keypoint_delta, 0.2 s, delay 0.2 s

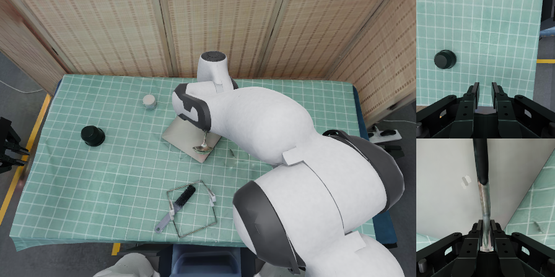R 4 805 360, -5 97 -23, 98 0 -19, 10. L -485 562 167, 3 100 4, -3 4 -100, 19. Camera 885, 1 93 36, 100 -1 0

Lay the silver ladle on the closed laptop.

R480513519511500494491500500 L500500500500500500500500500
